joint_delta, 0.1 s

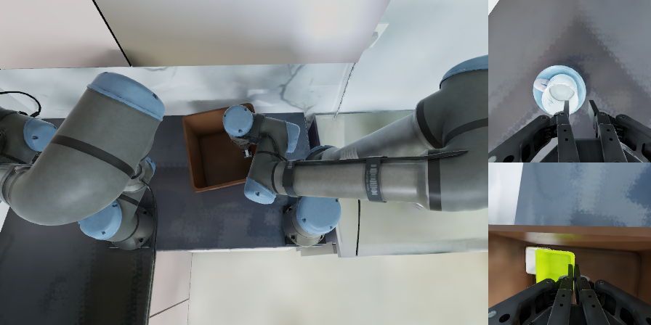R joints -18 -69 -146 -53 73 150, 283 -105 93, 29 -6 -96, -94 -21 -27, 3. L joints -18 -66 -142 -60 91 25, 209 535 118, 0 4 -100, 72 -69 -3, 30. Camera -143 -106 890, 40 1 -91, -2 -100 -2

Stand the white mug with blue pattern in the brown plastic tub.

R510446479554489515497 L498483466560507528501
